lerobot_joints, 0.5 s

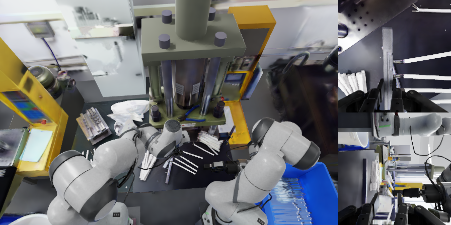R joints -41 29 -5 -150 50 88 89, 239 -233 186, 8 100 0, 1 0 100, 36. L joints -1 -1 -44 -144 1 143 -15, 328 -45 202, 2 2 -100, -54 -84 -3, 17. Camera -101 -28 1327, 53 -1 -85, -6 -100 -2
{"right_j1.pos": -40.7, "right_j2.pos": 28.6, "right_j3.pos": -5.0, "right_j4.pos": -150.2, "right_j5.pos": 49.7, "right_j6.pos": 87.6, "right_j7.pos": 88.9, "right_grip.pos": 41, "left_j1.pos": -1.3, "left_j2.pos": -1.3, "left_j3.pos": -44.3, "left_j4.pos": -144.0, "left_j5.pos": 1.2, "left_j6.pos": 143.0, "left_j7.pos": -14.8, "left_grip.pos": 20}

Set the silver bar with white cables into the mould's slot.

{"right_j1.pos": -39.9, "right_j2.pos": 29.0, "right_j3.pos": -1.7, "right_j4.pos": -153.2, "right_j5.pos": 53.8, "right_j6.pos": 89.8, "right_j7.pos": 86.4, "right_grip.pos": 41, "left_j1.pos": -1.2, "left_j2.pos": -0.2, "left_j3.pos": -44.3, "left_j4.pos": -143.6, "left_j5.pos": 1.5, "left_j6.pos": 143.2, "left_j7.pos": -14.9, "left_grip.pos": 0}
